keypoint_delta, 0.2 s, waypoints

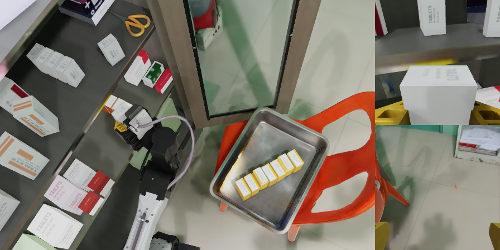R 554 970 155, 18 55 82, 98 -1 -22, 94. L -274 843 384, -75 3 67, 67 4 74, 39. Camera 1289, -11 92 38, 99 12 0

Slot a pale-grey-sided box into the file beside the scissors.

R500500500500499500500499500 L507408517467490465521497522
